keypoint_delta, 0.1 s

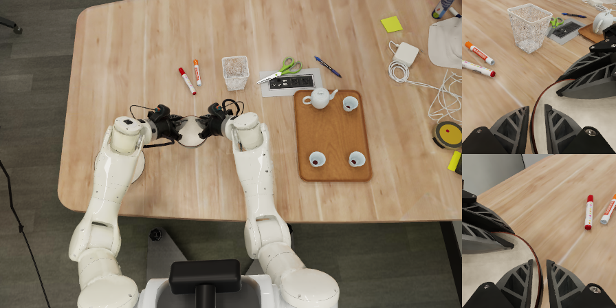R -107 1149 560, -67 59 45, 66 20 72, 11. L -169 1141 559, 59 63 51, 73 -13 -67, 16. Camera 1266, 0 93 36, 100 0 0

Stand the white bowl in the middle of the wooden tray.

R500499500508502508493497492 L496497498517498485483504517
